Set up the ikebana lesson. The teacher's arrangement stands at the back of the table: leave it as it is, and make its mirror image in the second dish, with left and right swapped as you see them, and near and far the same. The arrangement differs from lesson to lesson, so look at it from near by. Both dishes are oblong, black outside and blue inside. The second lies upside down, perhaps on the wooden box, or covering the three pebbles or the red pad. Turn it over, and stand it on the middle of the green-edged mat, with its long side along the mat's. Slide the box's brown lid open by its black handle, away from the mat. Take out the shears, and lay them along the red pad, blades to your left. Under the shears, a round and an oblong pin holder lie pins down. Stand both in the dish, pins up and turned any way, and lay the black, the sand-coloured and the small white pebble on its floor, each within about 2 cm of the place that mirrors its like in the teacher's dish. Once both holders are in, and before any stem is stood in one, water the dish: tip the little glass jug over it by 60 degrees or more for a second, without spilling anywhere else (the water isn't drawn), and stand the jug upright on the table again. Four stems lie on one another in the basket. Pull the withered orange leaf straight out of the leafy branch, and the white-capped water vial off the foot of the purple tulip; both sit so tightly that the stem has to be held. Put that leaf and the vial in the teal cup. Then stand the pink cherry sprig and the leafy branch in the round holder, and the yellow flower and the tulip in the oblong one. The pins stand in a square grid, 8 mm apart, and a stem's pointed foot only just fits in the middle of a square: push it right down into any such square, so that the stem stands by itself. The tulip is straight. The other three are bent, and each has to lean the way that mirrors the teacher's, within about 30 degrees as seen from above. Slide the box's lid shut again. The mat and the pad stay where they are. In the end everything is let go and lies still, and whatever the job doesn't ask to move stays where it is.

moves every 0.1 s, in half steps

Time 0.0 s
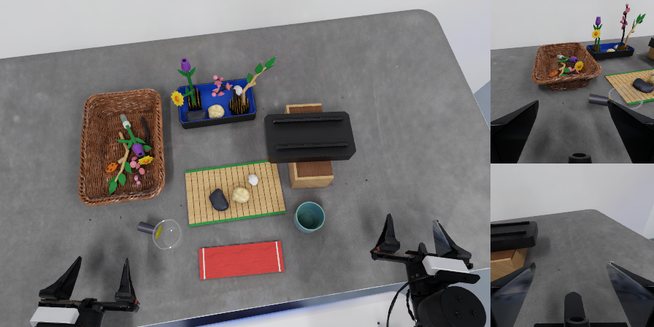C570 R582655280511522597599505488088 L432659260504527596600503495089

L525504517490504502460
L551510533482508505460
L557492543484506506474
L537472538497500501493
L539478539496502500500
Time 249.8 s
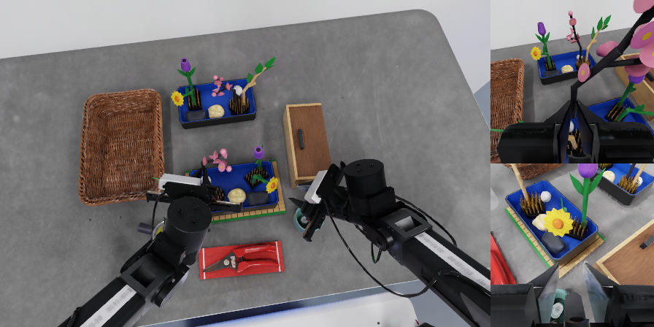C570 R526665295439569539552499585029 L479648302511546588599503487007

L520508485517484493494
L511508490515486492494
L511512490512488493494
L516520485510490494494
L513512491512490494494
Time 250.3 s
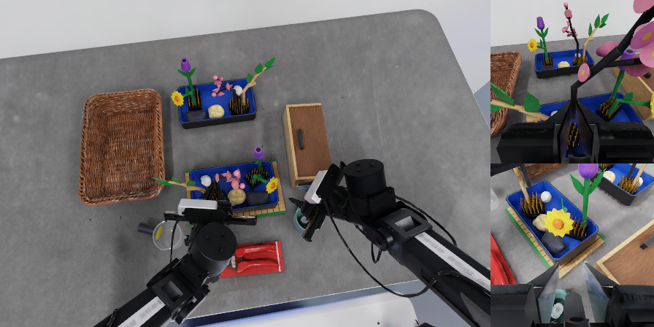C570 R526665295438569539552499585029 L485655297505539592600500494007

L506504496509492495494
L500504500506494496494
L497506501506494496494
L497510501505496498494
L497508501505496498494
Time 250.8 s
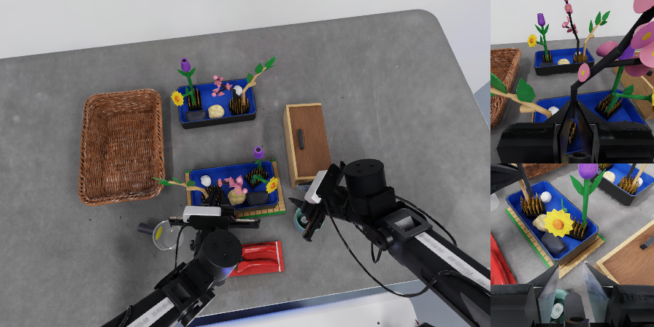C570 R526665295438569539552499585029 L486658296504537593600500496007

L497506501504496497494
L497508501
L496504503
hold
L497494501505496498494
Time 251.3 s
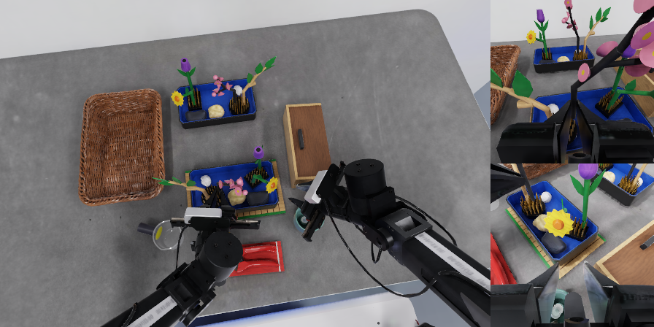C570 R526665295438569539552499585029 L486660296504537593600499496007

L497494501
L496494503
L497496501
hold
hold
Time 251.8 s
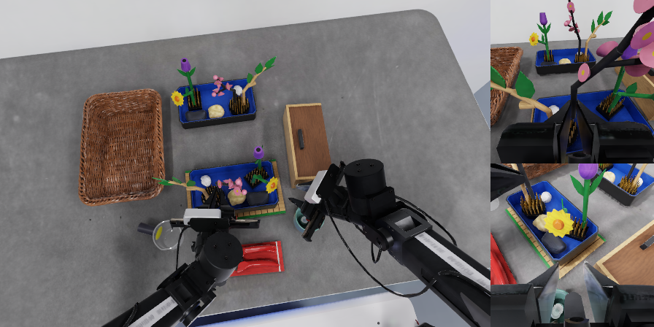C570 R526665295438569539552499585029 L486660296502535594600499498007

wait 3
L500506500497500501494
L498512499495500502494
L497514496492502503494
L498514499495502502494
L502514501
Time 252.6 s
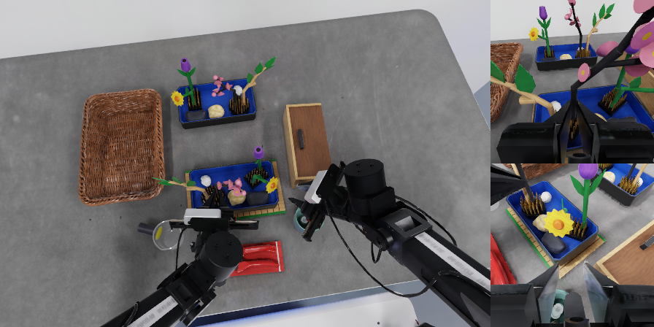C570 R526665295438569539552499585029 L485662296502538593600500498007

L502514501
L502514501
L502514501
L500514500
L500516500
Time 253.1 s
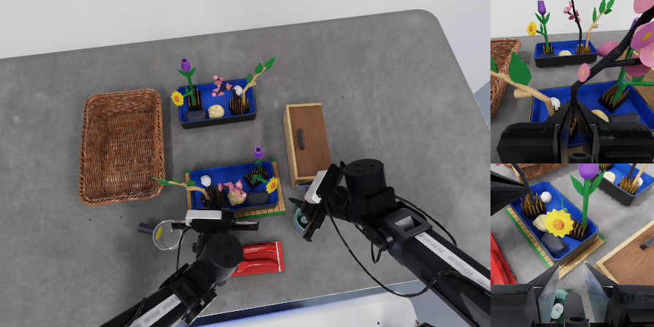C570 R526665295438569539552499585029 L486665296502538593600500498007

L500516500
L500514500
L500514500
L500516500
L500514500
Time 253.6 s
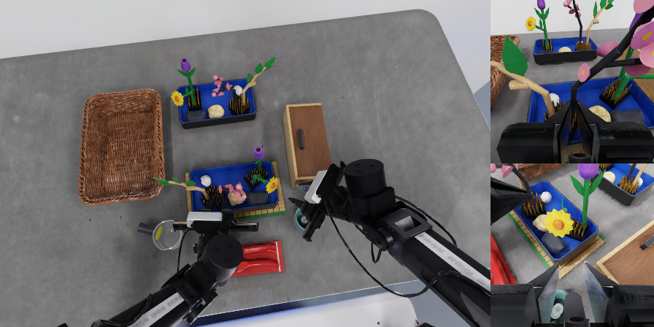C570 R526665295438569539552499585029 L486668296502537593600499498007

L500510500
L499510497
L499510497495502502494
L499510497494502504494
L499512497494502504494
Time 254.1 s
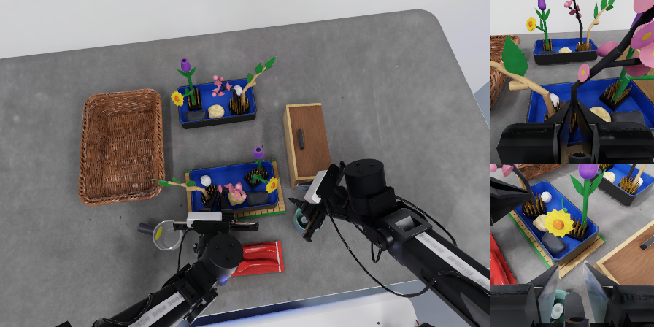C570 R526665295438569539552499585029 L486668296502537593600499498007

L499512497
L499510497
L497510496
L497508496
L499508497
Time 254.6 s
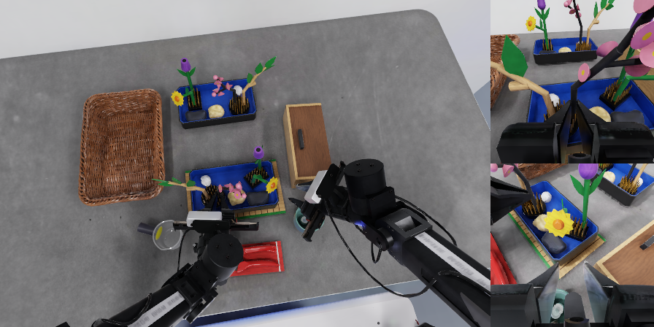C570 R526665295438569539552499585029 L486668296502537593600499498007

L499508497
R517474497 L499508497499500502514
R533450491 L499508497499500502514
R531452491 L498504499499500502510
R531458486 L505478507507498495500
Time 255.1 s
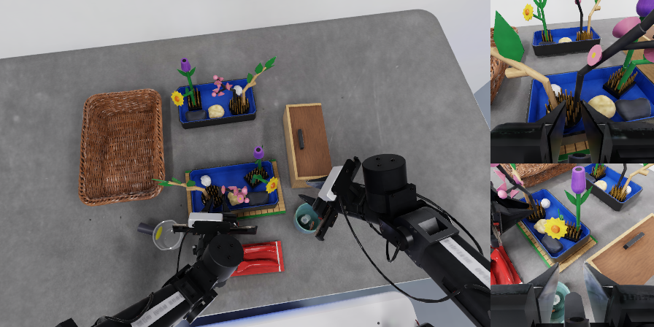C570 R531656294438568540553498585029 L485672295502542591600503497019

R536452484 L505478507507498495500
R530456488 L504484506506498496500
R516482490 L501480476
R505500494 L498472448
L484470437498508499500
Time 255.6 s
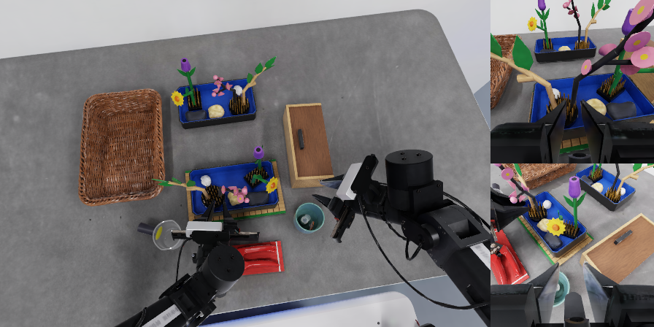C570 R535650293438569539552499585029 L485666289503538592600500497019

L466472441497514501500
L472478457496514503500
L468478465496520505500
L456474463494526504500
L454472462496526505500
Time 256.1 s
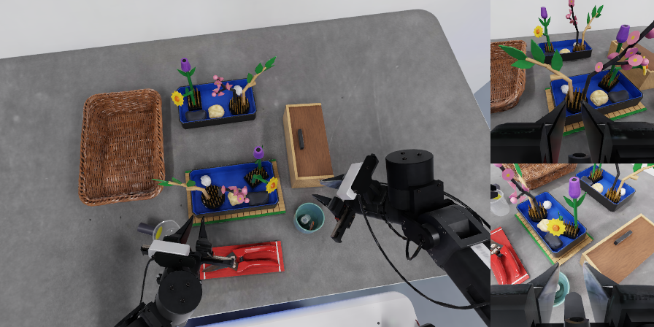C570 R535650293438568539552499585029 L476657279516539591599498483019

L475488474496520505500
L480494477495518506500
L477492478496518505500
L479490479496516503500
L485494481496514503500
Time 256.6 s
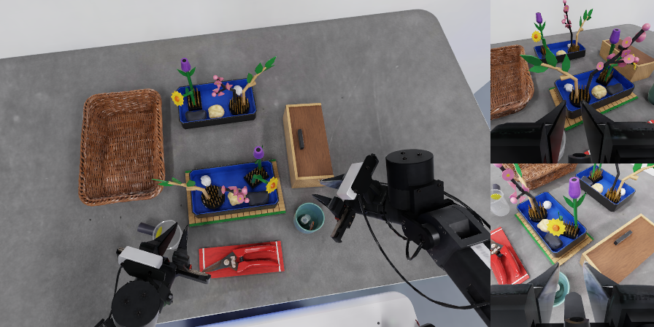C570 R535650293438568539552499585029 L470653275526540588596499472019

L487496485496512505500
L489498486496510503500
L493498488496510503500
L492496489497508501500
L492496489497508501500
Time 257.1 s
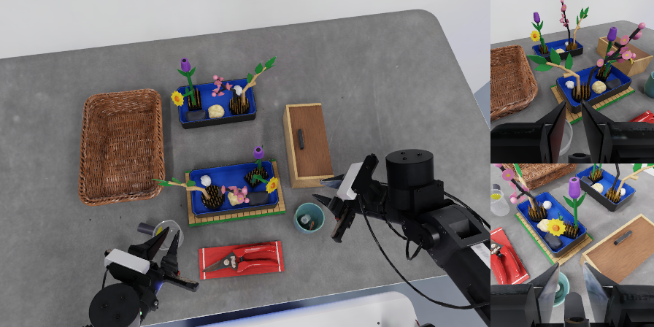C570 R535650293438568539552499585029 L466651272531541586594499467019

L494494490499508502500
L497498492499506502500
L500500496
hold
hold
